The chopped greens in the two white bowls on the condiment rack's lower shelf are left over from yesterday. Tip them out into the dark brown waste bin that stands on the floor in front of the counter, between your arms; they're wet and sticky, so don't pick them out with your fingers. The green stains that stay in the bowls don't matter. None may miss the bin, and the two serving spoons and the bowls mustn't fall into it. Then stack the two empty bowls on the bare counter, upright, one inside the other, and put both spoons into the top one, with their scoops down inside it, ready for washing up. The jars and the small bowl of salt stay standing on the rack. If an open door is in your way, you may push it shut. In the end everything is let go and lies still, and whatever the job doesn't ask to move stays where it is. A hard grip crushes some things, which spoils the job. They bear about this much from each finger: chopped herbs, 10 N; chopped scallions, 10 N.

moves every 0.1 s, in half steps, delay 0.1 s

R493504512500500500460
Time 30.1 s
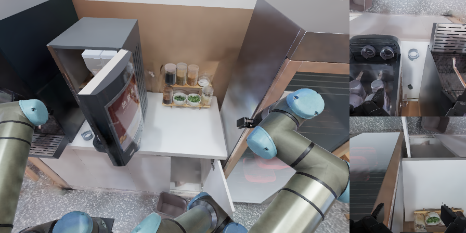C546 R586633364503588547400499508088 L361631379503586551400500505088

R487508521502498500460
R466522552502498500460
R453530572504496500465
R433542601506494500479
R429544611506494500491
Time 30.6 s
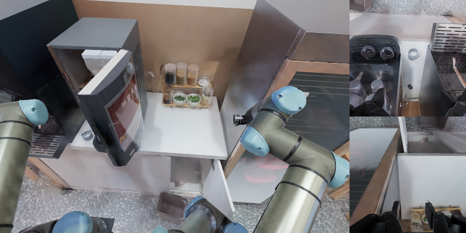C546 R579636374503587549400499506040 L361631379503586551400500504088

R420550622506494500500
R420550622506494500500
R422550620508494500500
R424552621506494500500
R428552623506494500500
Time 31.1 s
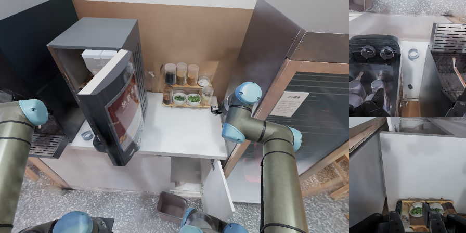C546 R562647401500584554400499501035 L361631379503586551400500504088

R432554625506492500500
R438556625508492500500
R442560627508494500500
R448564628508494500500
R450566630508494500500
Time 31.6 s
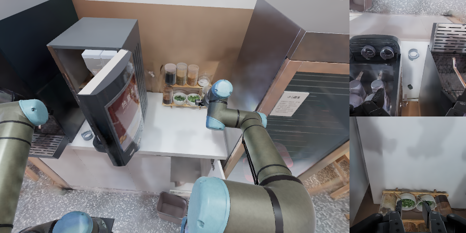C546 R547660429497581558400499496035 L361631379503586551400500504088

R458568628508492500500
R460570630508492500500
R466574629506492500500
R466574631506494500500
R470570623506494500500
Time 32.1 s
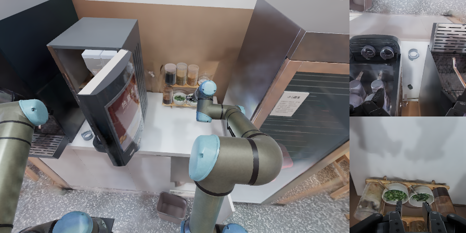C546 R538676458493578562400499490035 L361631379503586551400500504088

R471568617508494500500
R476556593506494498500
R478546577506496498500
R488528549
R492522536
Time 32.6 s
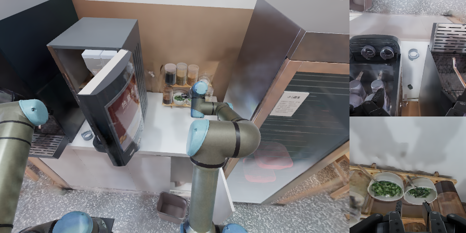C546 R532689481491575566401500486035 L361631379503586551400500504088

R497508516
R498504508
hold
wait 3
R498510506496494500493
R498520510494488500493
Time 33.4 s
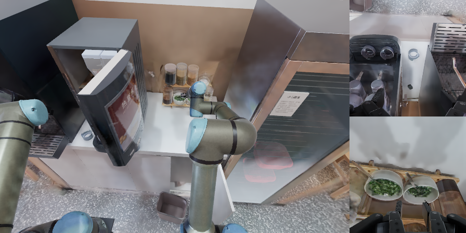C546 R532691484491575566401500486035 L361631379503586551400500504088

R495544526484474495493
R494562536478466493500
R492576544474462491500
R492578540476464493500
R492570534484476495500
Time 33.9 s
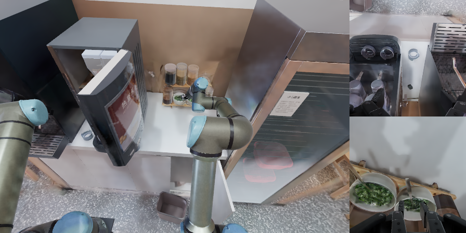C546 R530703490481584552406501465028 L361631379503586551400500504088

R493566526490486498500
R495550516
R494536510
R498516506500498500472
R498506502500498500472
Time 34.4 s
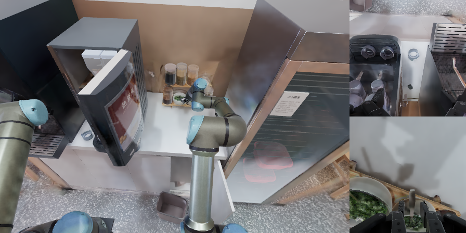C546 R529714495479587545410500457027 L361631379503586551400500504088

R500500500500500500475
R500500500500500500490
R502500500500500500495
R500500500500500500495
R500500500500500500495
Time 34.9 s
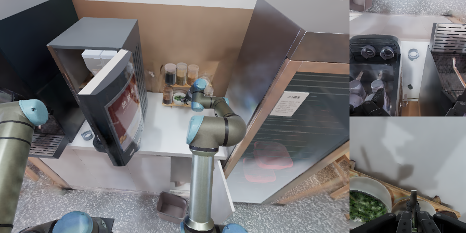C546 R528715495478587545410500456005 L361631379503586551400500504088

hold
hold
hold
R502488498
R502474494
R505446486
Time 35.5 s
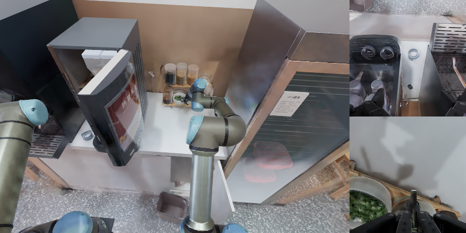C546 R529714495478587544410500456005 L361631379503586551400500504088

R505428480
R496438458506498504495
R485460437510494506495
R470484405516490509495
R461490386518488509495
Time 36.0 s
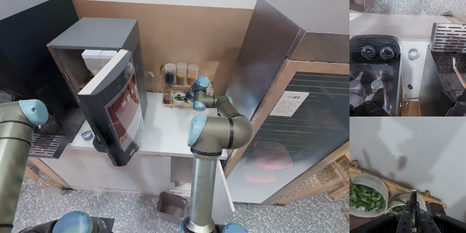C546 R527704486475585547411499454005 L361631379503586551400500504088

R461516388518490509495
R466534406516492509495
R481574445512494505495
R487598469508496502495
R496614498
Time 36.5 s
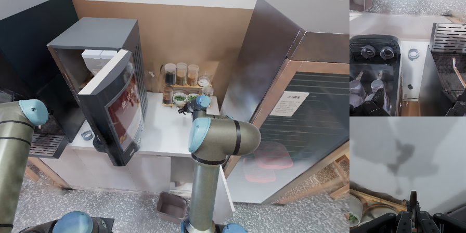C546 R520712466467577554414500448005 L361631379503586551400500504088

R498616504
R500592508
R500574506
R500548502
R500536502
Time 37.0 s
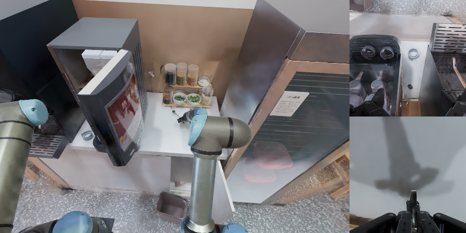C546 R520734466467577555415500448005 L361631379503586551400500504088

R500516502500500502517
R500506502500500502517
R500498500500500500517
R500498500500500500505
hold
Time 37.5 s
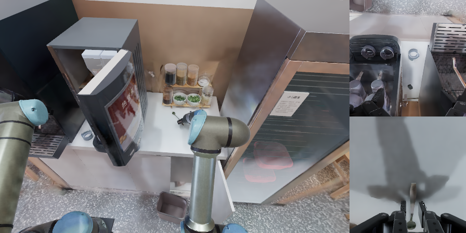C546 R520737466467577555415500448022 L361631379503586551400500504088

hold
hold
hold
R500486500
R500476500
R502442502
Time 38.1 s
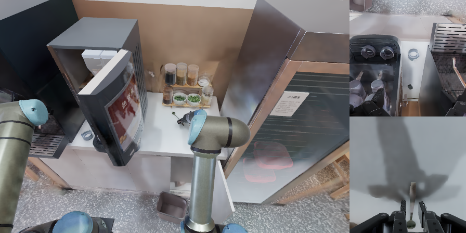C546 R520736466466577555415500448022 L361631379503586551400500504088

R504420502498500498500
R521404513492500490506
R537412522487500481506
R564426537479502469506
R582440546474502461500
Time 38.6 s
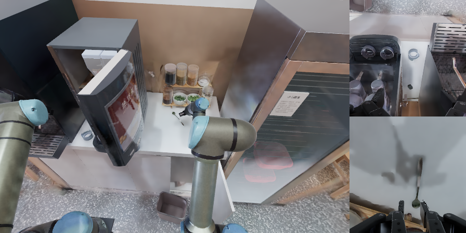C546 R525719469473582550414503448028 L361631379503586551400500504088

R596448555468502454500
R598450555466502454500
R594462552468502458500
R588468552472502463500
R572488545479500473500
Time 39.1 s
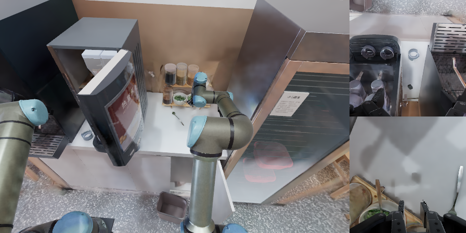C546 R546706481503596529417519447028 L361631379503586551400500504088

R560500541485500479500
R541514528490500490500
R529516521494500494500
R512512509
R504508502
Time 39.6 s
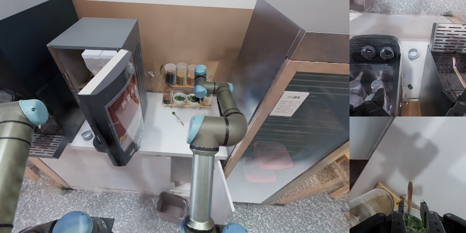C546 R557706488515597520420524446028 L361631379503586551400500504088

R500504500
R500504500
hold
R500504500
R500504500
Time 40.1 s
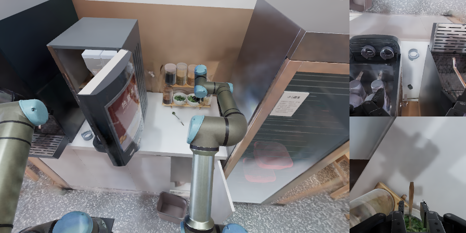C546 R557706488515597520420524445028 L361631379503586551400500504088

hold
hold
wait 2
R502510502
R504522504
R508538508
